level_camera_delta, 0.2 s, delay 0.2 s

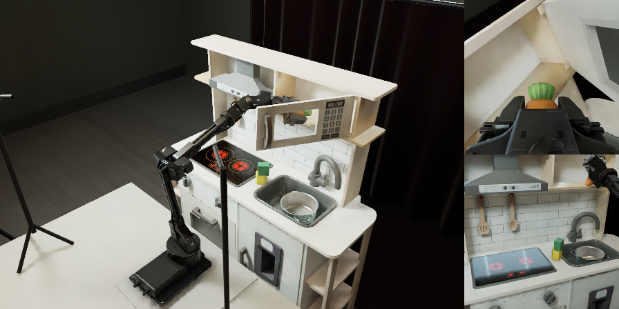R 190 498 1015, 96 27 8, -5 46 -89, 37. Camera 870, -1 53 85, 100 1 0

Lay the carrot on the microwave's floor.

R535490538505507497490
